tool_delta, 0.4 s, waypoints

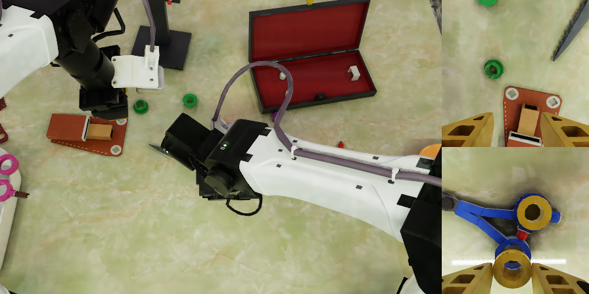R 36 662 237, 3 96 26, 100 -3 1, 29. L -154 591 365, 20 97 13, 10 11 -99, 36. Camera 707, 3 91 42, 100 -4 0

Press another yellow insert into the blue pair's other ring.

R497500505502497500471 L500500500
